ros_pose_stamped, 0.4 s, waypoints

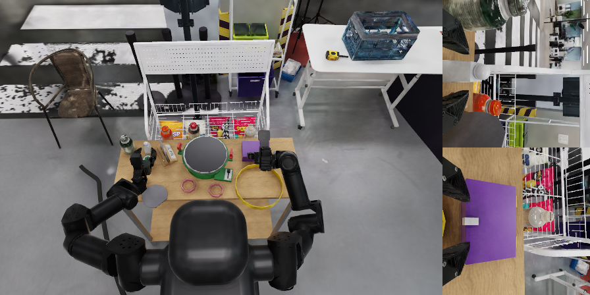R 571 -239 193, 61 -1 -79, -1 -100 1, 58. L 636 343 154, 96 5 -26, 5 -100 0, 52. Camera -147 -31 1361, 54 -1 -84, -2 -100 1
right_pose: {position: {x: 0.5712, y: -0.2394, z: 0.1926}, orientation: {x: 0.946, y: -0.004, z: 0.325, w: 0.006}}
right_gripper: {position: 0.0576}
left_pose: {position: {x: 0.6357, y: 0.3428, z: 0.1540}, orientation: {x: -0.793, y: -0.020, z: -0.608, w: 0.017}}
left_gripper: {position: 0.0524}

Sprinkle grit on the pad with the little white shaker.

right_pose: {position: {x: 0.5712, y: -0.2396, z: 0.1924}, orientation: {x: 0.946, y: -0.003, z: 0.324, w: 0.006}}
right_gripper: {position: 0.0567}
left_pose: {position: {x: 0.6484, y: 0.3451, z: 0.1499}, orientation: {x: -0.793, y: -0.022, z: -0.608, w: 0.019}}
left_gripper: {position: 0.0516}
